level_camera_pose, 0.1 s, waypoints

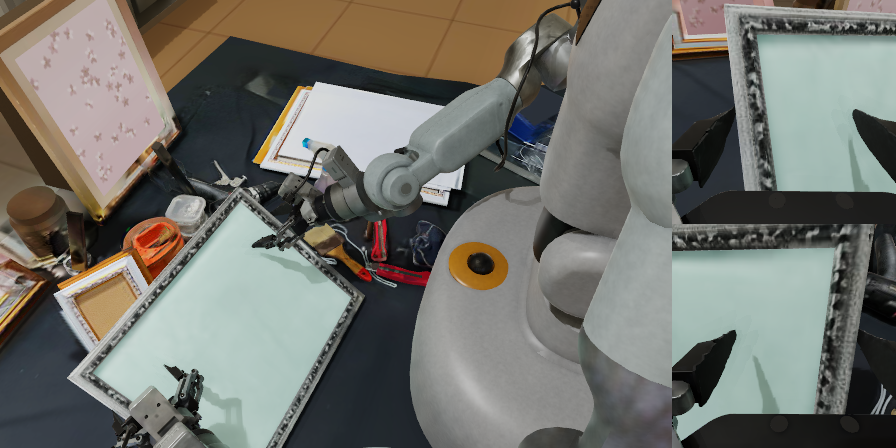R -149 759 634, -82 56 11, 23 16 96, 92. L -309 763 316, -66 38 64, 66 -10 74, 92. Camera 924, 0 76 65, 100 0 0
R463690409418556511523516596092 L423691329434538564566490574092

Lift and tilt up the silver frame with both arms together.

R455678403410544504512516598092 L422682334430526566567492574092
